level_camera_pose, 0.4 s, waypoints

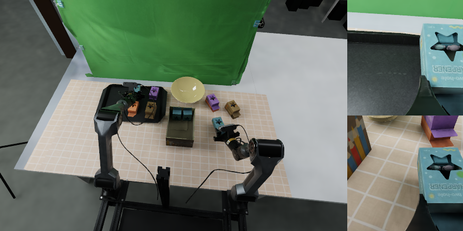R 293 929 503, -20 49 85, 97 -1 23, 45. L -227 930 764, 0 62 79, 100 1 -1, 45. Camera 982, 2 84 54, 100 -2 0
R573732376480549585597499523045 L443733441500562579600501499045

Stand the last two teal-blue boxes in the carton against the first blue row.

R573732376479550584597501524042 L443731441499562579600500500043
